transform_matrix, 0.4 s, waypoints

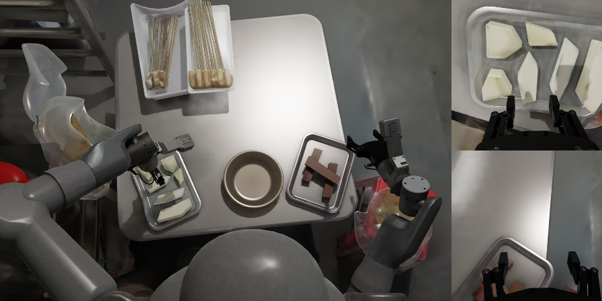R 461 -343 244, 78 20 -59, 24 -97 -1, 69. L 391 260 107, -1 -1 -100, -85 -52 1, 40. Camera 78 29 1347, 30 1 -95, 0 -100 -1
right matrix: 0.572 0.239 0.784 0.461 0.133 -0.971 0.198 -0.343 0.809 -0.009 -0.588 0.244; gripper: 0.069
left matrix: 0.521 -0.854 -0.006 0.391 -0.854 -0.521 -0.006 0.260 0.002 0.009 -1.000 0.107; gripper: 0.040

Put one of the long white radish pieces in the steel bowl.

left matrix: 0.502 -0.865 0.000 0.389 -0.865 -0.502 -0.005 0.274 0.004 0.002 -1.000 0.109; gripper: 0.039
